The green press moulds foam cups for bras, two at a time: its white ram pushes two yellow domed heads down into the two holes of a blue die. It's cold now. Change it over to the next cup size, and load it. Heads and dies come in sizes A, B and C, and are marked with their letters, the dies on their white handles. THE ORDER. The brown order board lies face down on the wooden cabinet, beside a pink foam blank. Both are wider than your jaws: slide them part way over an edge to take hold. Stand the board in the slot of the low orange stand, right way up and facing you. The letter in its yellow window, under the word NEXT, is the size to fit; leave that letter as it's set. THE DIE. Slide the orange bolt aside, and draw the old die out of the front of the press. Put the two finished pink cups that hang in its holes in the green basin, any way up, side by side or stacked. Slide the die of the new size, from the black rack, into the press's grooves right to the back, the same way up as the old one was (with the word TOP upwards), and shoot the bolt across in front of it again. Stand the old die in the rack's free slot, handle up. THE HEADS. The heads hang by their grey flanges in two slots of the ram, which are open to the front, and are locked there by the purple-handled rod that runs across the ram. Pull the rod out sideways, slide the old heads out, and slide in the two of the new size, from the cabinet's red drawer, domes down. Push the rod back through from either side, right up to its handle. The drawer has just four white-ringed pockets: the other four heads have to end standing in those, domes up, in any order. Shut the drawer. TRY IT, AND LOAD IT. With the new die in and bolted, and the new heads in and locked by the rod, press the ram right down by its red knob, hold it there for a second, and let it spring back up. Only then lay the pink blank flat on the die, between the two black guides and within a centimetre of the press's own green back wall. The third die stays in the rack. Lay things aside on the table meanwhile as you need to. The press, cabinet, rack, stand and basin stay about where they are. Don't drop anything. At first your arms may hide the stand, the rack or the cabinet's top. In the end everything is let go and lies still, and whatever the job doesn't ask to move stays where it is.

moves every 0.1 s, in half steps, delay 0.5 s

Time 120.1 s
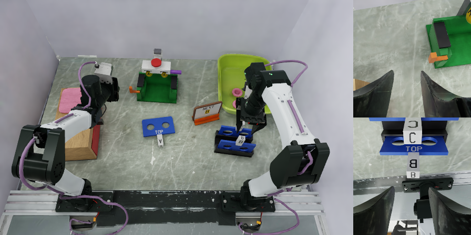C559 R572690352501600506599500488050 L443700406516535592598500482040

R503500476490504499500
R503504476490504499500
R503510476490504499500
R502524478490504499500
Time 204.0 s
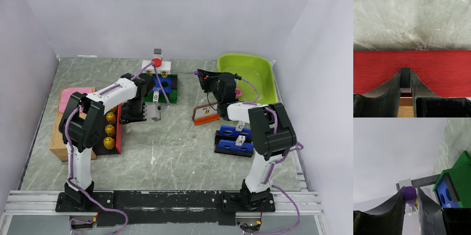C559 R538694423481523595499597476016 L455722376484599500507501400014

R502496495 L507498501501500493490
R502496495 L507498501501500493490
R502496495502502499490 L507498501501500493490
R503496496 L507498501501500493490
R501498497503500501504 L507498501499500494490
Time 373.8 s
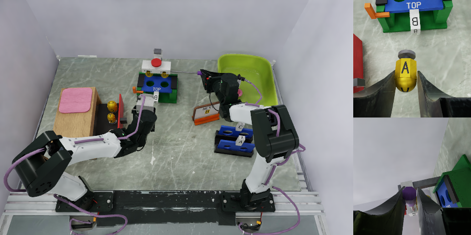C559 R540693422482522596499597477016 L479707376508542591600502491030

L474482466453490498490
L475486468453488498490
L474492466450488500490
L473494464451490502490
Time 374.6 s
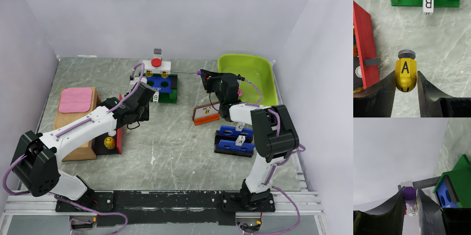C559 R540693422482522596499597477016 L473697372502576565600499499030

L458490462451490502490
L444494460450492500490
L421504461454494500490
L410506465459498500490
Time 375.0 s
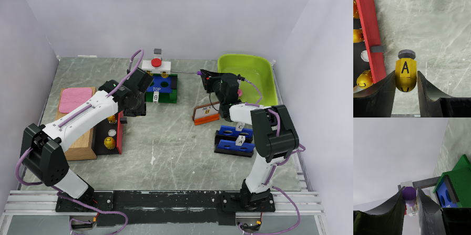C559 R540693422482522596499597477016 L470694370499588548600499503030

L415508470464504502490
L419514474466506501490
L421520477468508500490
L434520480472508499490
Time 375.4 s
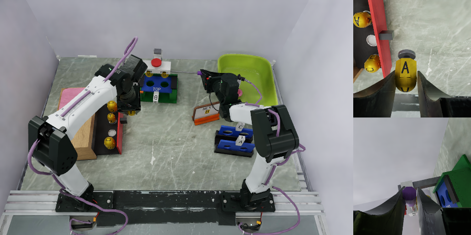C559 R540693422482522596499597477016 L464693369498595531600500509030

L448534481476508497490
L464546481477510496490
L482540480480508497490
L492552482483506498490
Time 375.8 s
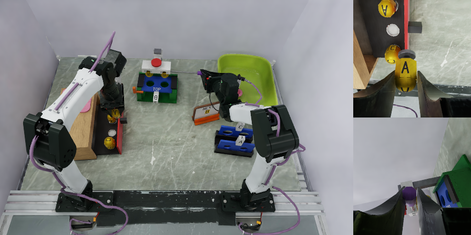C559 R540693422482522596499597477016 L450694368496599515599502512030

L502552487488506500490
L505552488492504498490
L504548491493502499490
L503542494495502498490
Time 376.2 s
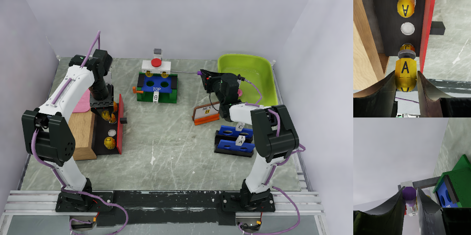C559 R540693422482522596499597477016 L441698367497600506599502511030

L503536494
L502534492495502498490
L501530490493500499490
L503528489493500499490
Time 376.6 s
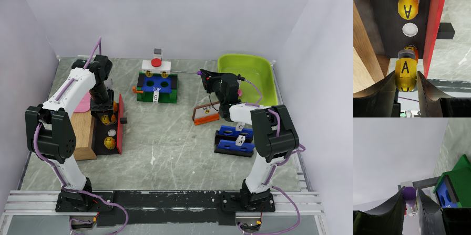C559 R540693422482522596499597477016 L440704366498600501600502509030

L502530487493500499490
L501530486493500499490
L501526486493500499490
L501520486493500499490
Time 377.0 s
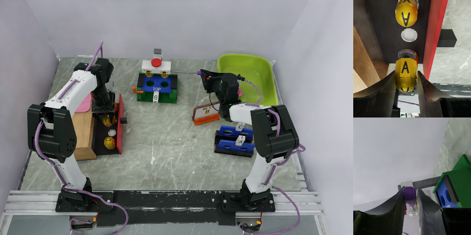C559 R540693422482522596499597477016 L440708367498600501600502508030

L501514486493500499490
L500512484493500499490
L500512484493500499490
L500512484493500499490
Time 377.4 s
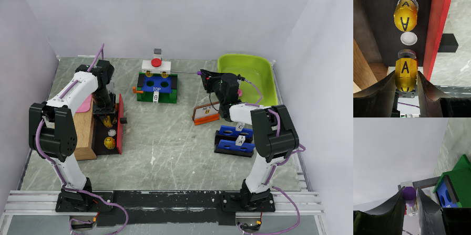C559 R540693422482522596499597477016 L440711367498600501600502508030

L500512484493500499490
L500512484493500499490
L500512484493500499490
L500512484493500499490
L500508488
L501504493
hold
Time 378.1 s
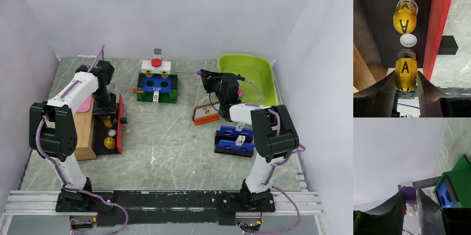C559 R540693422482522596499597477016 L440711367498600501600502508030

hold
L499504498
L499506498
L500516500
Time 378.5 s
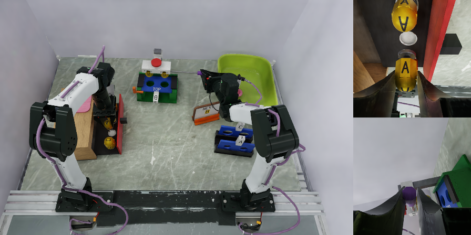C559 R540693422482522596499597477016 L440712366499600499600502508030

L500524500
L501528502498502501490
L502526503
L501522506
L501516506
L502516503
L502516503
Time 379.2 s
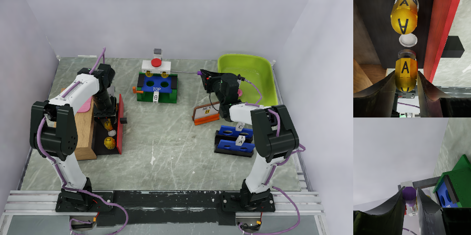C559 R540693422482522596499597477016 L440715365498600498600502508030

L501516502
L501512502
L502506503
L501504502
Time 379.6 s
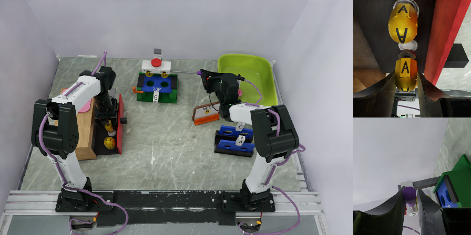C559 R540693422482522596499597477016 L440718366498600497600502508030

hold
hold
hold
hold
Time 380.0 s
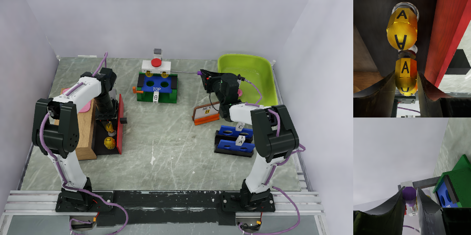C559 R540693422482522596499597477016 L440720366498600497600502508030

L501504497498502501490
L501506497497502502490
L500514496495502503490
L500518496493502504490
L500514496495502503490
L500514496495500503490
L500512496495500503490
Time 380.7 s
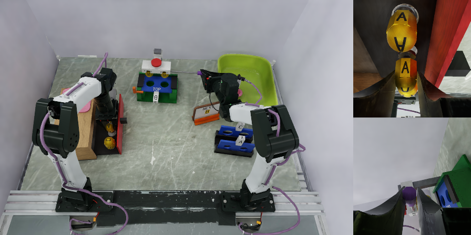C559 R540693422482522596499597477016 L440720366498600497600502507030

L500514496493500504490
L500512496495500503490
L500510496495500503490
L499512494493500504490
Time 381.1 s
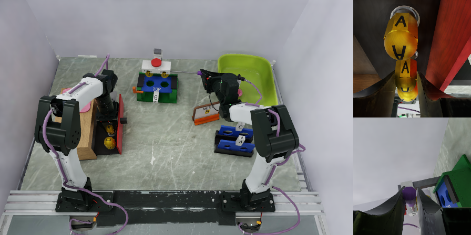C559 R540693422482522596499597477016 L440723366498600494600503507030

L500512496493502504490
L500512496493502504490
L499512494495500503490
L499512494495500503490
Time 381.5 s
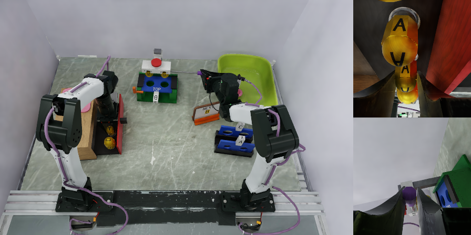C559 R540693422482522596499597477016 L440724365498600492600503507030

L499512494495500503490
L499512494495502503490
L499512494495502503490
L499512494495502503490
L499512494495500503490
L499512494495500503490
L499512494495500503490
L499512494495500503490
L499512494495500503490
L500510496495500503515
R498500501 L500506496495500503515
R491500500 L499492498494500501515
R485500502 L505474502
R480500502 L508446507
R474500503 L509424511496502497500
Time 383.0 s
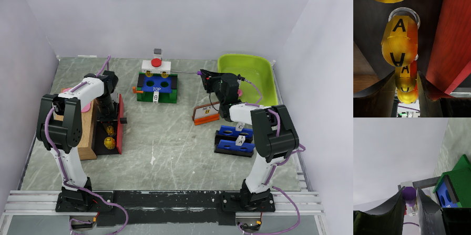C559 R540693422482522596499597477016 L440724365498600491600503507030

R466500505 L509410509499502498500
R462498505 L508404498499502498500
R460498506 L514408492507502501500
R458500507 L520406491519500501500
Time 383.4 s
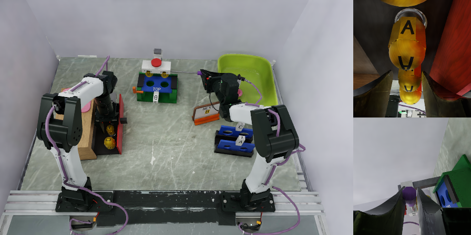C559 R540693422482522596499597477016 L439724365497599490600504508044

R456500508 L530406500535500501500
R456500508 L534402508547498502500
R455500509 L528416514547494502500
R454500507 L520436516540492503500
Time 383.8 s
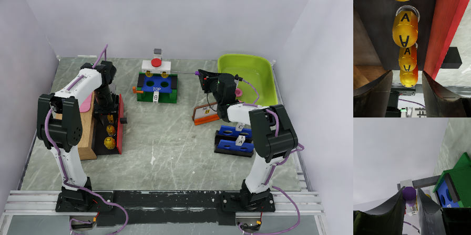C559 R537693422483522596499597477016 L440714369498600492600503508044

R452500508 L509464516528490505500
R449500508 L502480512519492505500
R448500509 L500486512514492504500
R447500507 L498484508514494504500
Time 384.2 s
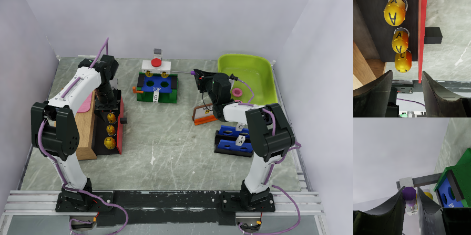C559 R532692422483522596500597478016 L445703368499600504600501505044

R447500507 L498482508513494502500
R448500506 L499482507513494502500
R458500507 L499480507513494502500
R462500505 L499480507513494502500
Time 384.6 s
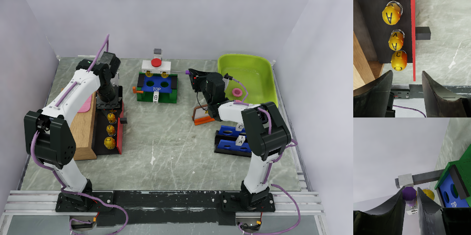C559 R527692423482522596500597478016 L447699369499599514600500506044

R464498506 L498480505511496503500
R466498505 L498480505511496503500
R466498505 L498480505511496503500
R469498506 L498480505511496503500
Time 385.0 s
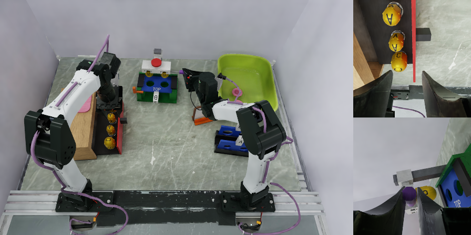C559 R520692423482522596500597477016 L447700369498599514600501507044

R469498506 L498480505511496503500
R469498506 L498480505511496503500
R472498504 L498482505510496501500
R478498505 L498486505509496500500
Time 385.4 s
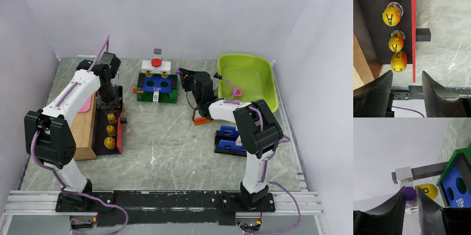C559 R517693423482522596500597477016 L447700369498599515600501507044

R481498503 L498492505504498500500
R482498505 L500498504
R484498504 L500500504
R484498504 L500500504
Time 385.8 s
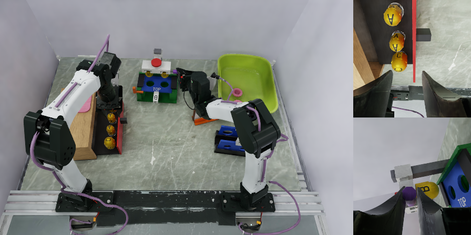C559 R514693424482522596500597477016 L447699369497599516600501507044

R486498503 L500500504
R486498503 L500500504
R484498504 L500500504
R484498504
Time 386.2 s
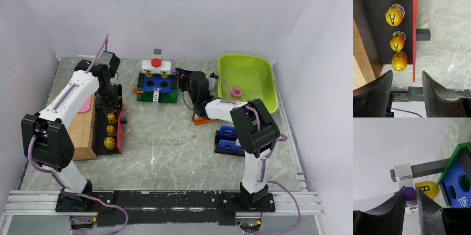C559 R513693424482522596500597477016 L447697370497598519600501508044

R486498503
R486498503
R486498503
R486498503
R486498503
R487498505
R491498505
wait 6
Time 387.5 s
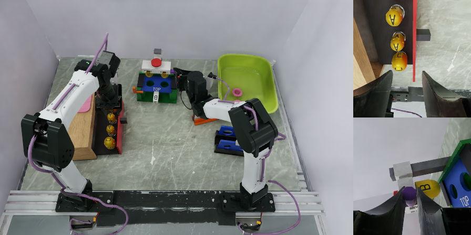C559 R511693424482523596500597477016 L447697370497598519600501508044

hold
hold
hold
R501498502500500500530 L512502500503500501500
R501498502500500500530 L523504504
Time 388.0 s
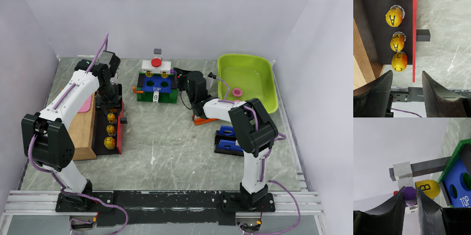C559 R511693424482523596500597477016 L447697370497598519600501508044

R502500499500500500523 L551510509507500501500
R505512493 L571516513509500500500
R506520490 L568514515509498500500
R506520483 L571518520512498500500
R507518476 L571520525513496499500
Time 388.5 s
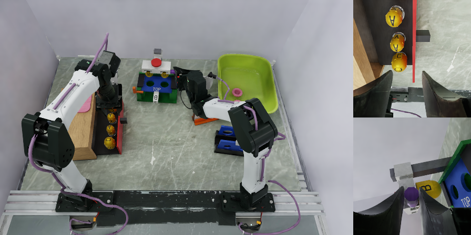C559 R511692425482522596499597478033 L447697370497598519600501508044

R507518471 L565520523513494499500
R511514450495498496500 L557532524513496499500
R516512429495496496500 L545542523513494499500
R522506417495496496500 L523558524512494500500
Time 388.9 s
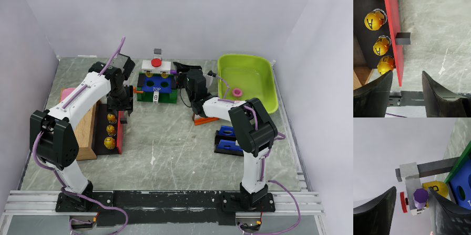C559 R511690425482520596498598479045 L458699371497597522600502506044

R522488417 L505576518508496502500
R519482435 L490584510505498504500
R518492449 L484576509
R516508463 L474556510
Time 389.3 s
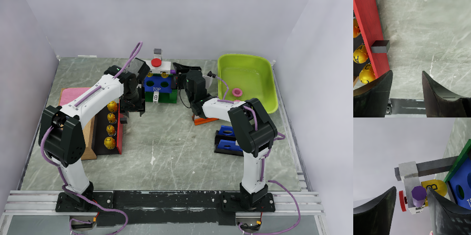C559 R511691424483521596498598478045 L468703374497596528600501506044

R516520471 L463540507
R516520475494500497500 L446526505
R514516476 L436516496
R513516474 L436504492
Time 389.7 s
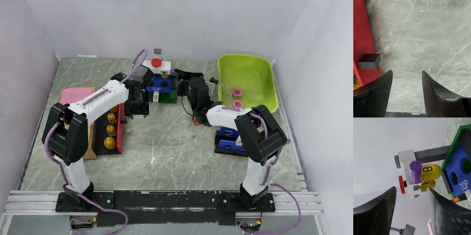C559 R512688414481520596498598479045 L470714376497595531600501508044

R513516474 L434494488503506501500
R513516474495498496500 L429492487503506501500
R513516474495498496500 L426492486501506502500
R513516474495498496500 L427494483499506503500
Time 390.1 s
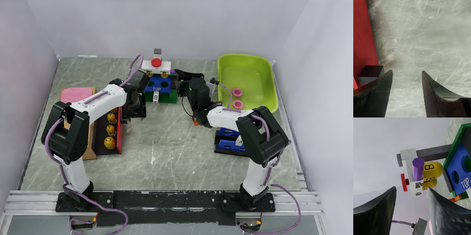C559 R512688414482520596498598479045 L465719377496595532600501510044

R513516474495498496500 L429496482499508503500
R513516474495498496500 L432498481499508503500
R511514478 L438498479499510503500
R504510486 L448498481499510503500
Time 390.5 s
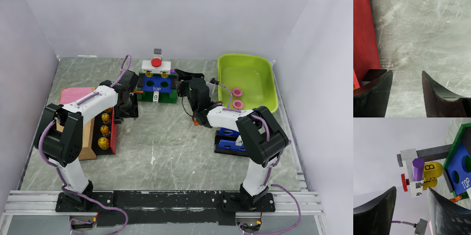C559 R512688414482520596497598479045 L457719378496594533599500511044

R501508493 L458498482499510503500
R499508498 L465498483501508502500
R499510498 L467498482501508502500
R498510497 L468498483501506502500
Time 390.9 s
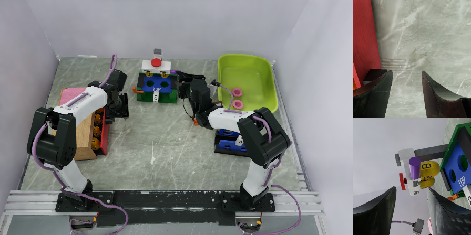C559 R513689412482521596498598478045 L448719378496594533599500512044

R499508498 L470498482501506502500
R499508498 L471498484
R499508498 L470498482
R498508497 L474498482
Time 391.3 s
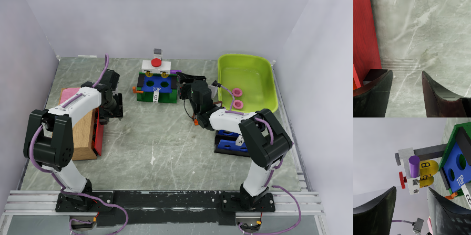C559 R514689411482521596498598478045 L443719377496594533599501510044

R499508498 L480498484
R499508498 L484500484
R499508498 L484500484
R499508498 L482500485
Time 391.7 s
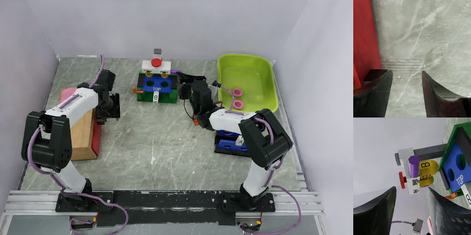C559 R514689411482521596498598478045 L440719377496594533600500510044

R499508498 L482500485
R499508498 L482500485
R497506499 L482500485
R497506499 L482500485
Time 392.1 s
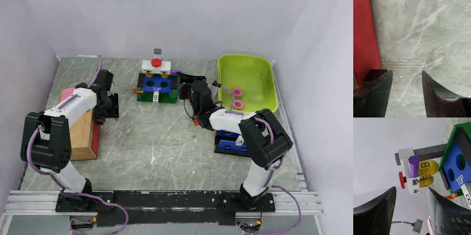C559 R514689411482522596498597478045 L440719377497594533600500509044

R497504499 L482500485
R497504499 L482502485496502505500
R497504499 L483504486495500507500
R497504499 L484506488495498507500
R500504500 L484506488495498507500
R500504500 L483506489495498507500
R499504498 L484506488495498507500
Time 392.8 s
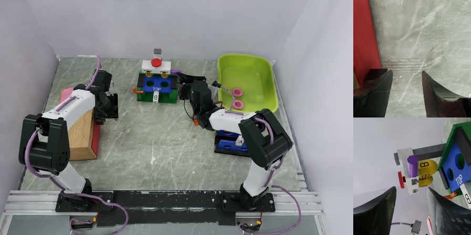C559 R514689411482522596498597478045 L440718377500594535600498507044

R500504500 L484506488495498507500
R500504500 L484506488495498507500
L484506488495498507500
L484506488495498507500
R498502501500498496460 L489504488495498507500
R497500499502496492460 L496502489495498507500
R494494501505492481468 L507490487497498506500
R492490502509488475500 L518476488499498507500
R490482503513484465500 L523446487507498508500
R489472504515482462500 L527416494516498505500
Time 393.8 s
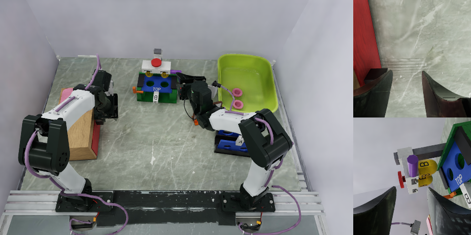C559 R514689411481522596499597478039 L440718376500594535600497507044

R490466508516484466500 L528410505521496497500
R491456512518484470500 L525396516527496494500
R490450515518486471500 L525396516527498492500
R490452515518484471500 L524394514529498491500
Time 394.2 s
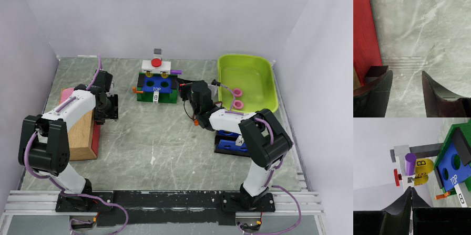C559 R513690410479522595508597479000 L439718375497594534600501506044

R489450513518484467500 L509394520533500489500
R491450512519482464500 L493398524533500486500
R494452515519486469500 L490416528529502486500
R496452514518486470500 L473434533526504485500
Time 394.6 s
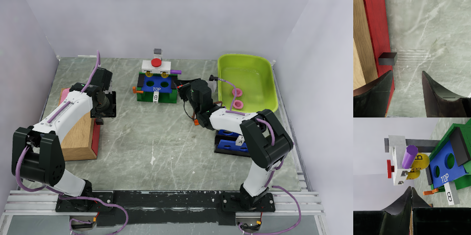C559 R511690409474523594527595484000 L438707373491591542600506508044

R496456514518486470500 L468448541525508484500
R494456515518486470500 L460452547529510482500
R494452515518486470500 L458452556533514482500
R496452514518486470500 L461456558535518481500
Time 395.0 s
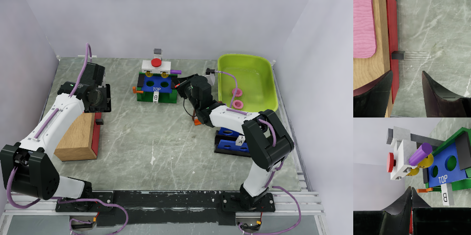C559 R508688409469522593543590493000 L434694374490584553599505511044

R496452514518486470500 L462460560535520481500
R500456512515488478500 L486468553529520482500
R500456512515488478500 L486466558531522483486
R498456513515488478500 L483466560531522483486
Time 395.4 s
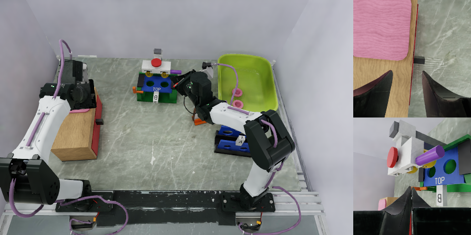C559 R507685409464522591558581503000 L420688376487580559598504518044

R496452514518488474500 L465464565534520483490
R497452515517490481500 L477470561530518484500
R496454514517488477500 L480476566531522485500
R495456512516486471500 L474474569533522486500
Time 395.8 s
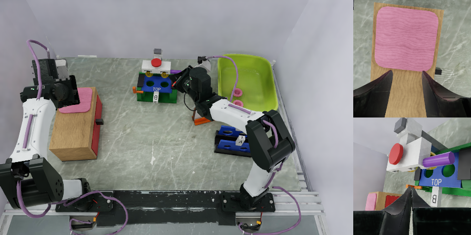C559 R505683410461523589567573510000 L409686378488575565598500519042

R495454512517486472500 L473472567533520486500
R493452513518484467500 L478492563532520487500
R493458513520482462500 L493508561530522488500
R491460512520480457500 L509520557526522490500
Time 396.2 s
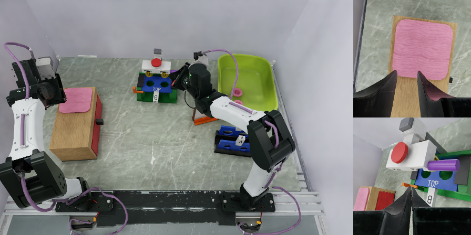C559 R505681410458524588575564518000 L399685381490571570598495519031

R488460511522478453500 L518528549522520490500
R486468508520476450500 L526512547521520493500
R483478507517474447500 L525494545521518493500
R477488508515474448500 L524480544519518494500
